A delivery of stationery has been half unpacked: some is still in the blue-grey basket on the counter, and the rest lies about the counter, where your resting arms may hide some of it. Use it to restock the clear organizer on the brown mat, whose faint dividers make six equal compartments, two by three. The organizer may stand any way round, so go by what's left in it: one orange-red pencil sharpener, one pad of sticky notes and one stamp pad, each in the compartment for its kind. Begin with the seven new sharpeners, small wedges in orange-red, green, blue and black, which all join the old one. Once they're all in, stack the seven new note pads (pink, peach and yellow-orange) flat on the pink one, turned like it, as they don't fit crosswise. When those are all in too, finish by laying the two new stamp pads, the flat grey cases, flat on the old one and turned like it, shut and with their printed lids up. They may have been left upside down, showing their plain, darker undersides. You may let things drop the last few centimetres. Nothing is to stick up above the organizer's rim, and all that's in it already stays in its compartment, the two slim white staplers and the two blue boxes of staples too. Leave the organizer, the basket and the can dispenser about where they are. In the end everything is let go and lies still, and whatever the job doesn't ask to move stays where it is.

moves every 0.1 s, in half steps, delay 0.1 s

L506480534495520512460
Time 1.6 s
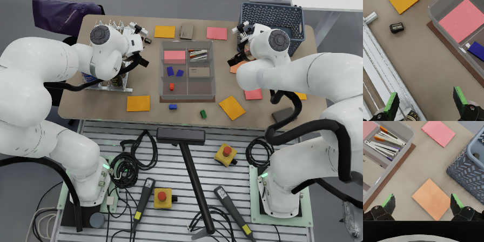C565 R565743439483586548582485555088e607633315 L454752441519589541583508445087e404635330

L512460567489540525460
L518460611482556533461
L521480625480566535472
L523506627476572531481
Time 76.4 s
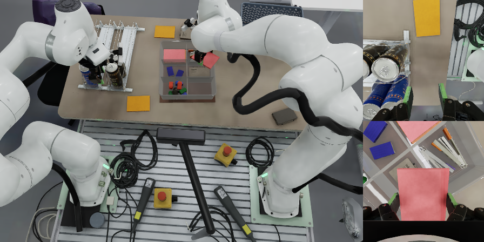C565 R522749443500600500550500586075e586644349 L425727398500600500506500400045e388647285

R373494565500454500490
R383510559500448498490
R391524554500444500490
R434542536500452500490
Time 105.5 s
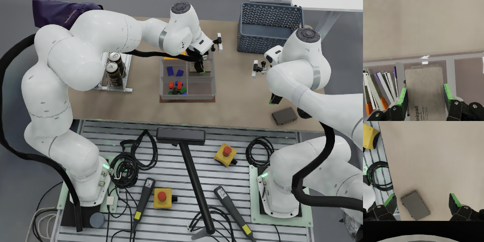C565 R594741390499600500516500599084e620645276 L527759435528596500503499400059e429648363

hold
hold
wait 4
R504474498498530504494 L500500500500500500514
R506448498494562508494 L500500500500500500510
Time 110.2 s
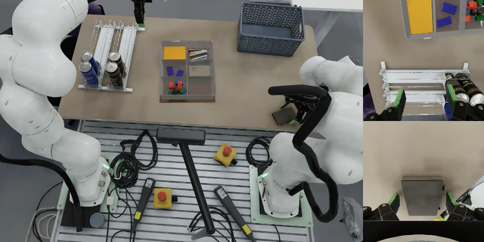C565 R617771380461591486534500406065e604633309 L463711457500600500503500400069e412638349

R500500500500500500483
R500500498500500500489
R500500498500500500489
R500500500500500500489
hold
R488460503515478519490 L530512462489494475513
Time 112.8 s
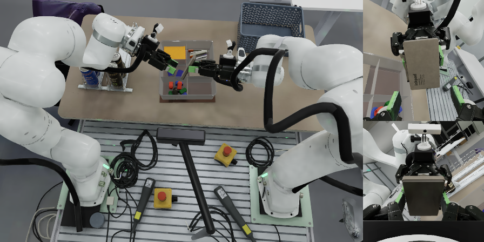C565 R509720410401500512510561579059e606633324 L501725407587534463490439421082e408636340

hold
hold
hold
L518506493
L535512486
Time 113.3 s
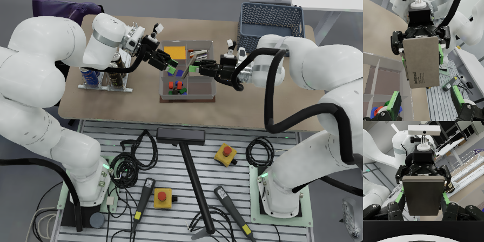C565 R510720410401499513510561579059e607633324 L501725407587534463490439421082e408636340

L543516484
L539516488
L518508497
L508502500
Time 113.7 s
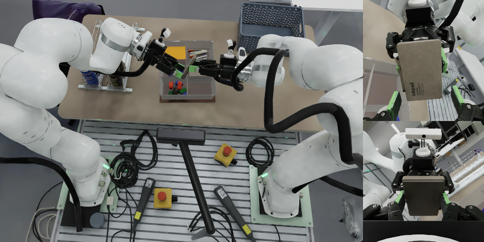C565 R510720410401499513510561579059e607633324 L508728404587534463490439421082e410636340

hold
hold
L500498500500500500466
L500498500500500500466
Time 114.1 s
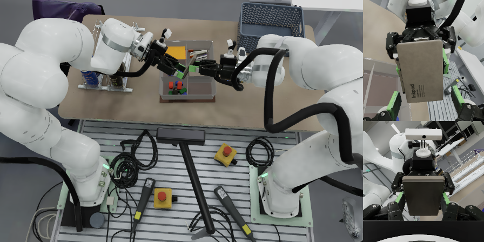C565 R510720410401499513510561579059e607633324 L509728404587534463491439421079e410636341

L500498500500500500469
L500500500500500500479
L502500498500502500489
L502500498500502500489
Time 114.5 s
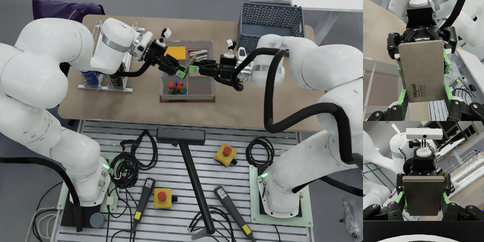C565 R510720410401499512509561579059e607633324 L508728404587534464491440421059e410636341

R500500500500500500527 L502500498500502500489
R500500500500500500527
R542500496500500498527
R584502491500500496517 L496502504
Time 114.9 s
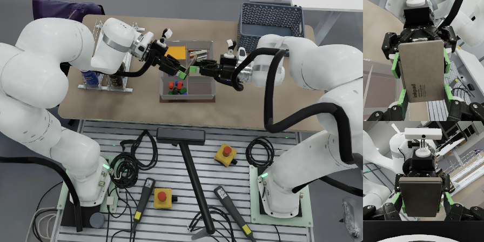C565 R511720410401500512510560579073e607633323 L509728403586534462490439421059e410636340

R623498485500500492508 L464492528511500515490
R625496479497498490500 L431482548520502529490
R619498483497498486500 L450492567533506550490
R615498486497498486500 L490522567540510564490
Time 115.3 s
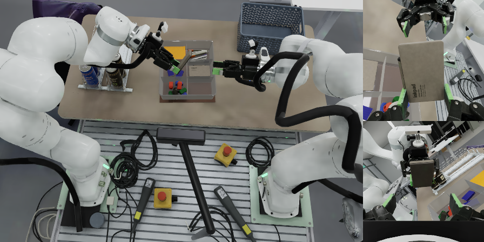C565 R534721409401507513515560579085e614633314 L500726411580550466497448415059e409636338

R595498485497498488500 L544554570544512572490
R575498486497498490500 L552556569542514572490
R535500490 L552570569538514572490
R508500494 L554570565534514568490
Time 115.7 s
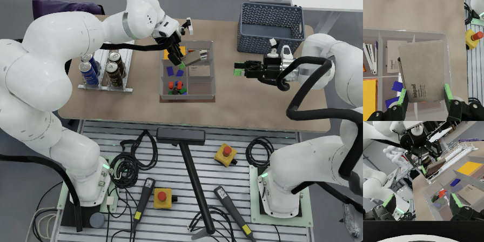C565 R553721407402516513520560578085e618634305 L507738425535593485507482402059e416638345

R494500494 L539548544520508543490
R496500496 L526556537516506533490
L516572533516508535490
L523584523514504527490
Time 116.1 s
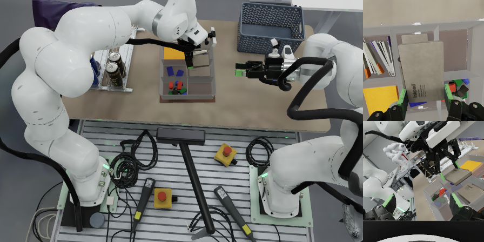C565 R552721407402516513519560578085e618635304 L513751433504600498503498400059e426644358

L523570511505500510490
L491522511
L490498505
L506496496
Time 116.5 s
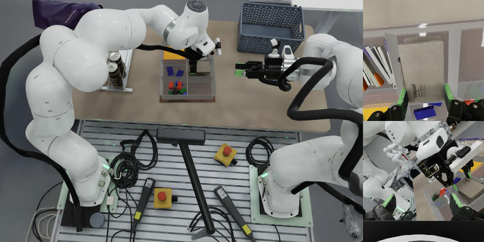C565 R552721407402515512519560578085e618635304 L515760435499600500503500400059e432649363

L502500496
hold
hold
hold
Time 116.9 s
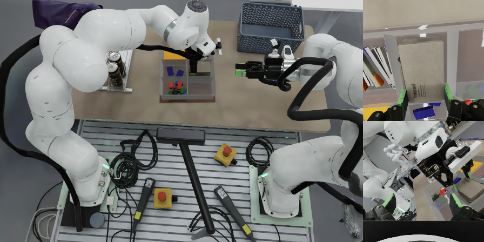C565 R552721407402515512519560578085e618635304 L515760434499600500503500400059e432649363

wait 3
L500500500500500498514
L500500500500500500510
L486462501500502500510
L474422501
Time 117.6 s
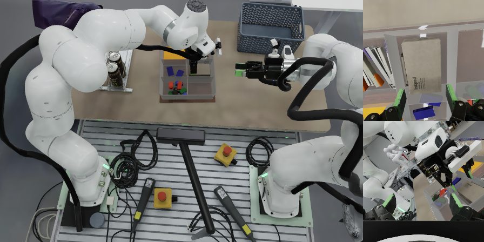C565 R552721407402515512519560578085e618635304 L515759434500600500503500400068e430648362

L430410504
L396432502
L376472503
L380480505
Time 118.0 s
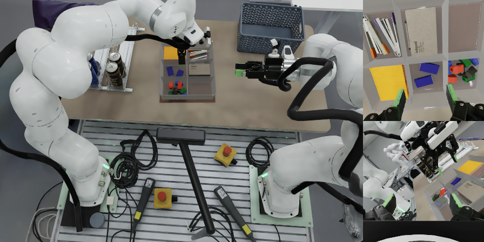C565 R552721407402515512519560578085e618635304 L496743436499600500502500400069e421641352

L402486501
L418492503
L460498500
L490500501
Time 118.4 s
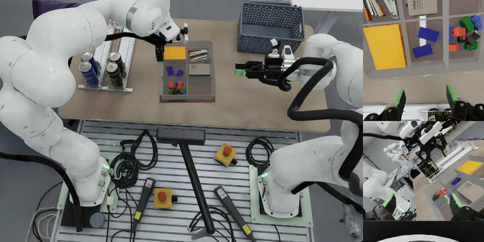C565 R552721407402515512519560578085e618635304 L480741436499600500502500400069e415637344

L508502500
L504502502
hold
hold
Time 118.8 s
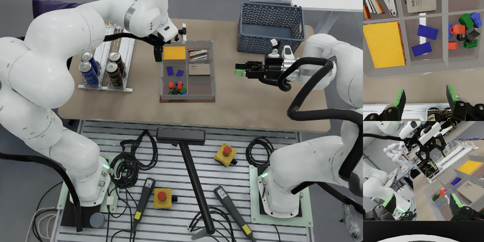C565 R552721407402515512519560578085e618635304 L480741436500600500502500400069e414637344

hold
hold
hold
hold
hold
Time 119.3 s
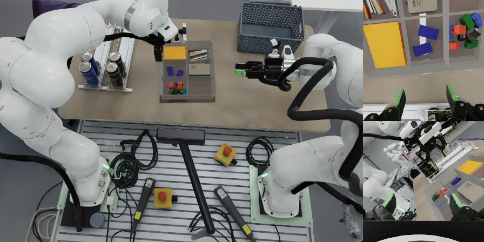C565 R552721407402515512519560578085e618635304 L480741436500600500502500400069e414637344

hold
hold
hold
hold
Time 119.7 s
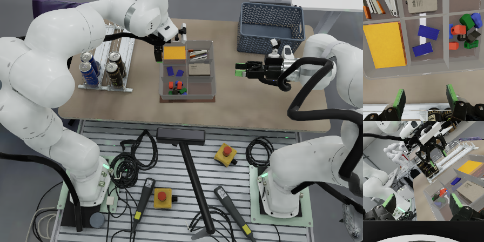C565 R552721407402515512519560578085e618635304 L480741436500600500502500400069e414637344

hold
hold
hold
hold
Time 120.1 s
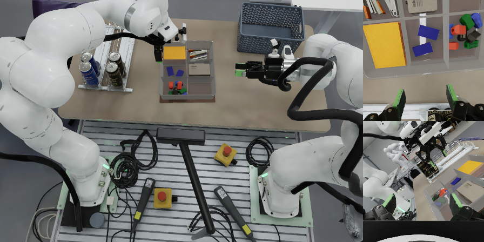C565 R552721407402515512519560578085e618635304 L480741436500600500502500400069e414637344

done
